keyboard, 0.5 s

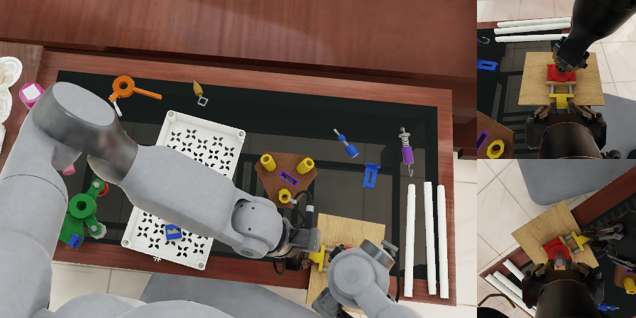R 235 1132 115, 17 97 19, -76 1 65, 20. L 162 1168 129, 46 88 -8, -16 0 -99, 21. Camera 1193, 0 96 29, 100 0 0

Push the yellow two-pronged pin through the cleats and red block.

R> a1 x20 L> d5 s1 x21
